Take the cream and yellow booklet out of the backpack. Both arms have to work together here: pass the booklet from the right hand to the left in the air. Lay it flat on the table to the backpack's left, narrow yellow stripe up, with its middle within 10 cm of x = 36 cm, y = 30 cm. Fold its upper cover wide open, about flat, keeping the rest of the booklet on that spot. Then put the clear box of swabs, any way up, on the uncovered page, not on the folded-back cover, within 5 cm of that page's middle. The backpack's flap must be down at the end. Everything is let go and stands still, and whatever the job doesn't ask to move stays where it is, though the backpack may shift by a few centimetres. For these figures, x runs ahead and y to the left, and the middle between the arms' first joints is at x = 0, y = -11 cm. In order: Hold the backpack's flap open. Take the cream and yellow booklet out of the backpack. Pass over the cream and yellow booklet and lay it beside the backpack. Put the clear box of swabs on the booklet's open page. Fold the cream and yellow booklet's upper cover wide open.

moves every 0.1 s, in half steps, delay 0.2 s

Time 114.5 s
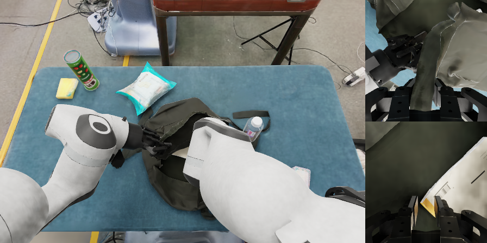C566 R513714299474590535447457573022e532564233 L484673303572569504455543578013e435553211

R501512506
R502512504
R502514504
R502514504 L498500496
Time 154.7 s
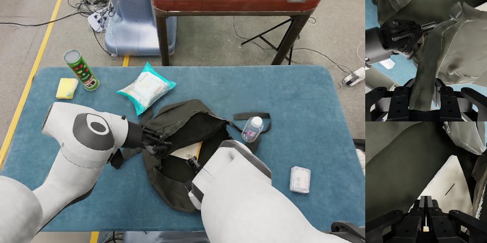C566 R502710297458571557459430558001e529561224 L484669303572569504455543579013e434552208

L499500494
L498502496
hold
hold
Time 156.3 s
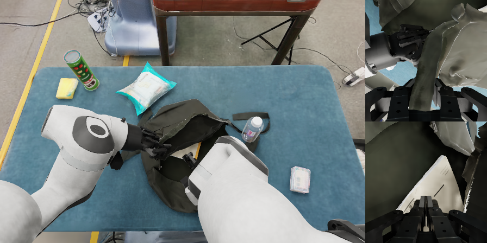C566 R498708301457569558458428555001e528562225 L484670301572569504455543578013e434552207

R478528524 L505506502
R485530516 L505504502
R487530510e441530497 L505502502
R489530510e440530495 L505502502
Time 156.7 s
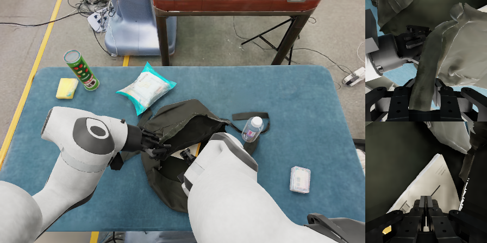C566 R496710305457569558459427555001e524564226 L483671301572569505454542578013e434552207

R488530508 L506502504
R490530507 L504500505
R492530506 L504500505
R493524510 L504500505
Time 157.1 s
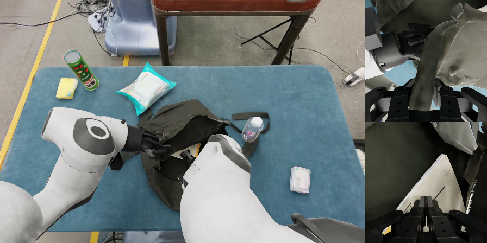C566 R496712304457569558459427555001e521565226 L483671301572569505454542579013e434552207

R493518512e457524494 L504500505
R492506511e465516487 L503500505
R491498509 L503500505
R492492506 L501498506
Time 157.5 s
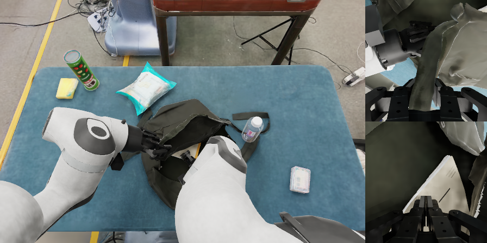C566 R496714304457569558459428555001e519567226 L484671301572569504455542579013e434552207

R495486503 L500498504
R503486496497502499499
R511484490495502498499e502490475
R520486482492502497499e508486474
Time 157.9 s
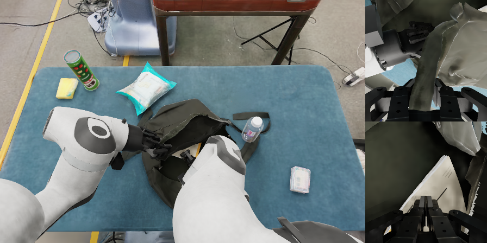C566 R496713305457569559458427554001e518566225 L484671301572569504455542579013e434552208

R527486472488504497499
R532490465488504497499
R534490464486504498499
R536490463486504498499
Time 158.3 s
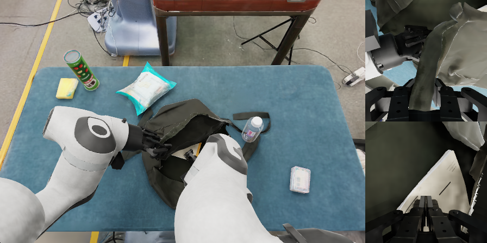C566 R500712303460572557456430556001e519565223 L484671302572569504455542579013e434552208

R537490465485504496499
R533490467488504497499e525482482
R531490472488504499499e521484484
R524492476490504498499
